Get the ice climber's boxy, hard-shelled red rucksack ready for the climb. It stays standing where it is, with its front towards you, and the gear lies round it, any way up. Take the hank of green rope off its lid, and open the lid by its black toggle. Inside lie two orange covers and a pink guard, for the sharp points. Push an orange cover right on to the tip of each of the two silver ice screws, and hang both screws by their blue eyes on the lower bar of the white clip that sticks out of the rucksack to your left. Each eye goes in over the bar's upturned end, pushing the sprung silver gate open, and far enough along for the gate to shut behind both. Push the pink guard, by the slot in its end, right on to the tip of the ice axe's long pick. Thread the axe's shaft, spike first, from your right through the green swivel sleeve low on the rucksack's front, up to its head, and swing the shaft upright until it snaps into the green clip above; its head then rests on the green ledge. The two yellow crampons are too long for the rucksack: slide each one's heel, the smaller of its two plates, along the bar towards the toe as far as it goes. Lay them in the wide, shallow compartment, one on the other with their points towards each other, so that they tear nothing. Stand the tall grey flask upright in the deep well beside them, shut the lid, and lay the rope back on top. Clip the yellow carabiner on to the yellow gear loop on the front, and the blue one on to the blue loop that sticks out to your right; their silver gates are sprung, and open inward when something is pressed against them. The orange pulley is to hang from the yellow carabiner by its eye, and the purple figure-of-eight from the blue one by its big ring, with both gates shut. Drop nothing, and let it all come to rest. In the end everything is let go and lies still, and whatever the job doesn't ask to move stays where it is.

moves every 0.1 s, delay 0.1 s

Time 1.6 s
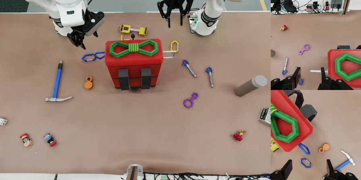C571 R457644355500600498445498417073e382589447 L542637372514587452401512492046e627586477

R586509513502465501500 L441530546487502506500
R583510509502465501500 L437535537489502506500
R580511505502465501500 L432540529491502506500
R567511500502469500500 L430544516494502505500
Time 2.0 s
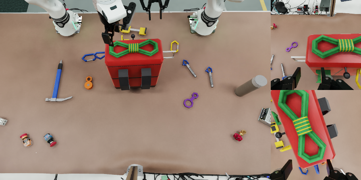C571 R482647362500600499477499403073e392595437 L523646389507581442400505494046e625587481

R556509497502474500500 L429546505496501504500
R535504494501483500500 L436540495499501503500
R519499494501490500500 L442532490502500503500
R507495495500495500500 L460518489503500503500
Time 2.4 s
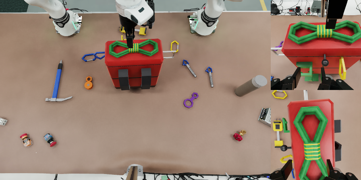C571 R499652362500600501502501400073e402603428 L503662395504577436400502497046e616587468

R502492497 L476507489503499502500
R500492498 L488498491
R500494499 L495492494
R501496499 L498489496497498500500
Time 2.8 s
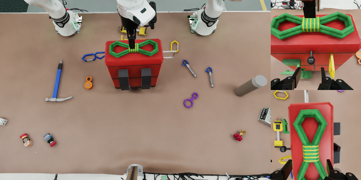C571 R499651361500600501503501400073e404605427 L498666393502580441400500497046e611587456

L499490497497499500500
R502501499 L499493497
R501502499 L500497497
L501500496
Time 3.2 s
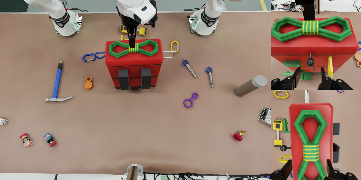C571 R499650361500600500505500400073e404605426 L497663393503579439400500496046e611587456

L501501498
hold
hold
hold
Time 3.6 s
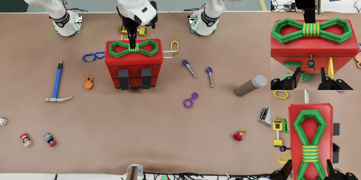C571 R499651361500600500505500400073e405606426 L497663392503579439400500496046e611587456

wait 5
R502512502 L502509493
R504523502 L504514488
R504525502 L504515487
R503528501 L502517486
R500525500 L500516487
R498522499 L499515489
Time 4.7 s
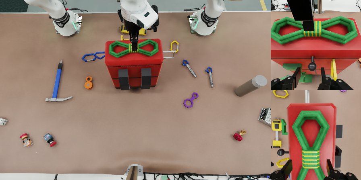C571 R501657362499600501506501400073e405606426 L499667389504579439400502495046e611588454

R497519500 L499513490
R496515501 L499511492
R496510501 L499507494
R495508502 L499507494
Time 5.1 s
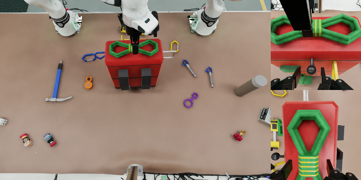C571 R501663361499600501506501400073e404606426 L499670387504579439400502495046e610588451

R495508502 L499507493
R496509502 L499508493
R496507502 L499508494
R496506502 L499507495
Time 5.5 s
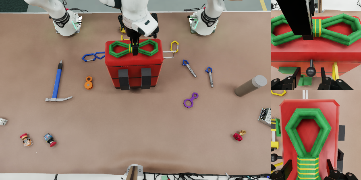C571 R501665361499600500507500400073e403605426 L499672385504579439400502495046e609589450

R496505502 L499506495
R496504502 L500505496
R496502502 L500504497
R496501502 L500503497
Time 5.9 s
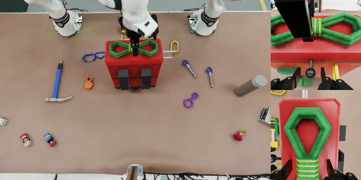C571 R501666361499600500507500400073e403605426 L499673384504579439400502495046e609589449

R497501502 L499502498
R497501502 L499502498
R497501503 L500501498
R498500503
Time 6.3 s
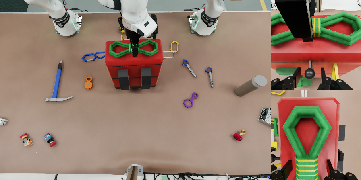C571 R501667361499600499506499400073e403604426 L498674384503579439400501496046e609589449

R499500504
R501500503 L501498500
R502500502 L501498501
R502500501 L501498501
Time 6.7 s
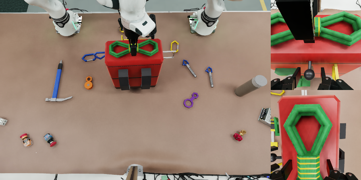C571 R500667362499600500505500400073e401603427 L498674384503579439400500496046e609589449

L501498501
L501498501
L502498501
L502498501
L502498500
L501499500
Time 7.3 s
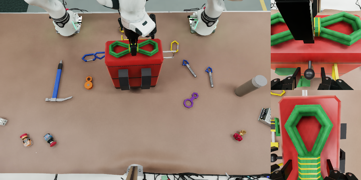C571 R500667362500600500504500400073e401603427 L498674384503579439400500496046e609589449

hold
hold
hold
hold
R501500499500500500460 L500500500500500500460
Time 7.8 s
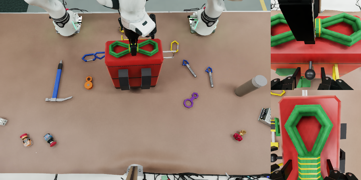C571 R500667362500600500504500400073e401603427 L498673384503579438400500496046e610589450

R501500499500500500460 L500500501500500500460
R501500499500500500460 L500500501500500500460
R501500499500500500460 L500500501500500500471
R501500499500500500460 L499500500500500500477
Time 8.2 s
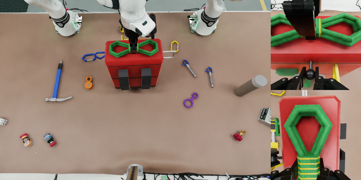C571 R500666362500600500504500400045e401603427 L499674384503579438400500496023e610589450

R501500499500500500460 L500500500500500500477
R501500499500500500460 L500500500500500500477
hold
hold
hold
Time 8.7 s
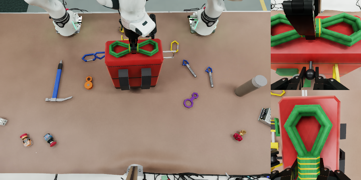C571 R500666362500600500504500400045e401603427 L499674384503579438400500496023e610589450

hold
R500490500
R500481500
R496469491
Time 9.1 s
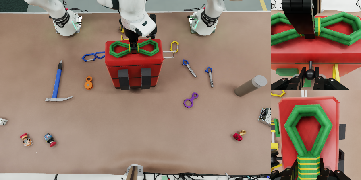C571 R500665361500600500504500400045e402604427 L499674384503579438400500496023e610589450

R492462482
R480462458
R470465436499500501490
R457478420
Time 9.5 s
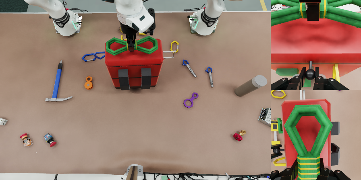C571 R497655356501600501503501400045e403606424 L499674384503579438400500496023e610589450

R449490413
R442506418
R438515424498499502490
R433527436498498502490
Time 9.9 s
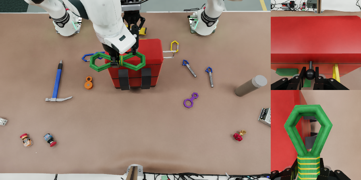C571 R479653329501600502501502400045e403615413 L499674384503579438400500496023e610589450

R429534445497498502490
R430545458497497502490
R428555471499497503490
R432565487500497503490
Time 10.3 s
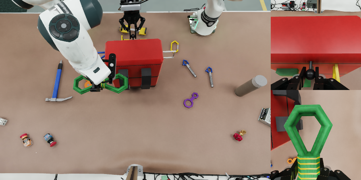C571 R459666310502600500501500400045e394615408 L499674384503579438400500496023e610589450

R436572496500497503490
R443579503500497503490 L500490498
R448583508500497503490 L500479497499500500490
R455586511500497502490 L500460490497500500490
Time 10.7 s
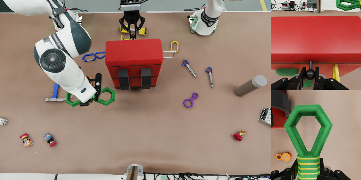C571 R444691305501600500502500400045e385612408 L499673384503579438400500496023e610588451

R461587512 L501443483496500500490
R467588512 L501432473496500500490
R473589510 L502429465496500500490
R479587507499497501490 L502435456497500500490
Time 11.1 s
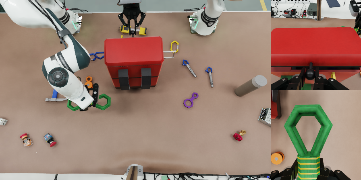C571 R436719307502600501502501400045e381614405 L499658379503574433400500496023e611588453

R483585504499497502490 L502444452
R486571502499497502490 L503454447499500499490
R488557500498497503490 L503461443499500499490
R490532499498498503490 L503469438498499498490
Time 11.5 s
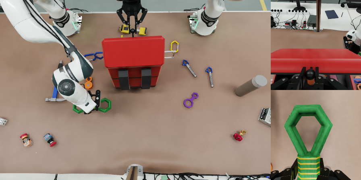C571 R434744308503600503503503400045e381620400 L499643365501571430400498496023e611588451

R491512499497498503490 L503474434498499498490
R492504499497498503490 L503483431498499498490
R492504498497498504490 L504490428499499498490
R492510499497498504490 L504498430499499498490
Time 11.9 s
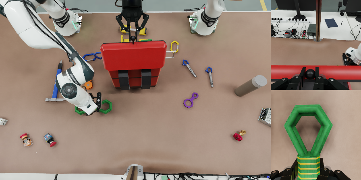C571 R434749308504600503503502400045e381624397 L500636348502567426400498496023e610590444

R492515499497498504490 L504505431499499498490
R492517499498498504490 L503509441
R492515500498498503490 L502512451500499498490
R492512499498499503490 L502512464
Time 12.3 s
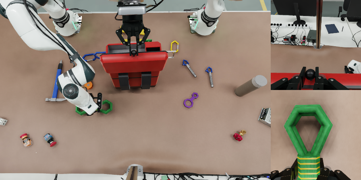C571 R434753309503600503504502400045e382625397 L501636333502565424400498496023e608593436

R492510497497499503490 L501511473
R492505497497499504490 L501510478
R492503497497498504490 L501510480501500498490
R492502497497498504490 L501510479
